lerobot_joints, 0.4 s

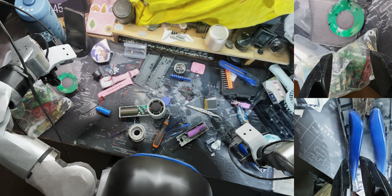R joints -88 -91 121 -23 74 40 9, 162 -271 49, 0 1 -100, 71 -70 0, 12. L joints -99 89 -109 9 -36 50 -60, 246 355 121, -1 9 -100, -67 -74 -6, 44. Camera 86 26 737, 26 6 -96, 23 -97 0
{"right_j1.pos": -87.6, "right_j2.pos": -90.9, "right_j3.pos": 120.9, "right_j4.pos": -22.8, "right_j5.pos": 73.5, "right_j6.pos": 40.4, "right_j7.pos": 9.2, "right_grip.pos": 15, "left_j1.pos": -99.0, "left_j2.pos": 88.7, "left_j3.pos": -109.4, "left_j4.pos": 9.1, "left_j5.pos": -36.0, "left_j6.pos": 50.0, "left_j7.pos": -60.0, "left_grip.pos": 54}

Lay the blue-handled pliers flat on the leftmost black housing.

{"right_j1.pos": -87.6, "right_j2.pos": -90.6, "right_j3.pos": 120.9, "right_j4.pos": -22.3, "right_j5.pos": 73.6, "right_j6.pos": 40.2, "right_j7.pos": 8.9, "right_grip.pos": 0, "left_j1.pos": -99.0, "left_j2.pos": 88.7, "left_j3.pos": -109.4, "left_j4.pos": 9.1, "left_j5.pos": -36.0, "left_j6.pos": 50.0, "left_j7.pos": -60.0, "left_grip.pos": 54}
